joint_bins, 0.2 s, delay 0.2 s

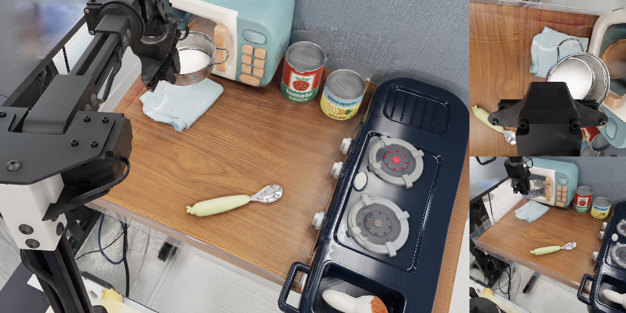R joints 23 19 1 -2 59 -73, 362 145 130, 20 3 -98, 97 10 20, 7. Camera 17 -136 615, 46 23 -86, 45 -89 0

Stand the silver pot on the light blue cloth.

130 137 134 122 113 146 0
